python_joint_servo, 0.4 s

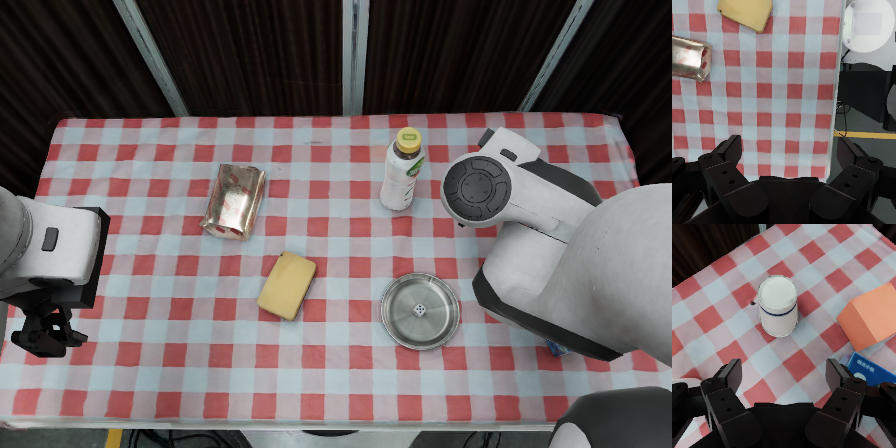R joints 7 10 -14 -139 -71 166 54, 544 -297 135, 40 -31 -86, -61 -79 0, 75. L joints 0 -42 0 -155 0 112 44, 323 248 312, -1 0 -100, -100 -1 1, 85. Camera 172 -54 886, 39 1 -92, 0 -100 -1
right.servo_j([0.128, 0.171, -0.243, -2.435, -1.235, 2.901, 0.944])
right.gripper.move(0.075)
left.servo_j([-0.004, -0.726, -0.001, -2.697, 0.003, 1.962, 0.771])
left.gripper.move(0.085)

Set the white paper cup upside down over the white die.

right.servo_j([0.142, 0.326, -0.299, -2.249, -1.535, 2.918, 1.221])
